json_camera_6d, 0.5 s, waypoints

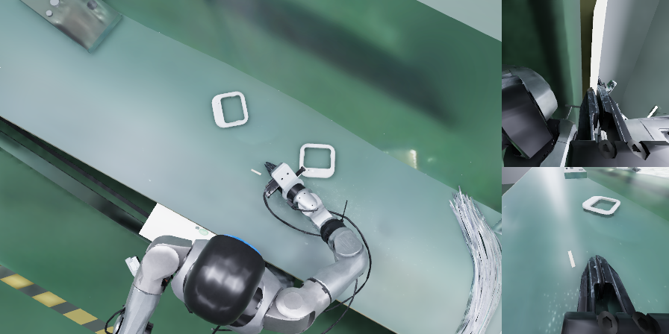R 46 -3 1283, -61 -59 53, 73 -68 8, 0. L -200 214 1254, 47 -84 28, 6 -28 -96, 1. Camera 1277, 0 -15 -99
{"right": {"position": [0.046, -0.003, 1.283], "rotation": [-0.308, -0.434, -0.847, 0.730, -0.678, 0.082], "gripper": 0.000}, "left": {"position": [-0.200, 0.214, 1.254], "rotation": [-0.882, -0.464, 0.077, 0.064, -0.281, -0.958], "gripper": 0.001}}

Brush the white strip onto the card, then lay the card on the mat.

{"right": {"position": [0.032, 0.003, 1.292], "rotation": [-0.309, -0.433, -0.847, 0.731, -0.678, 0.080], "gripper": 0.000}, "left": {"position": [-0.197, 0.212, 1.253], "rotation": [-0.884, -0.460, 0.083, 0.051, -0.272, -0.961], "gripper": 0.000}}
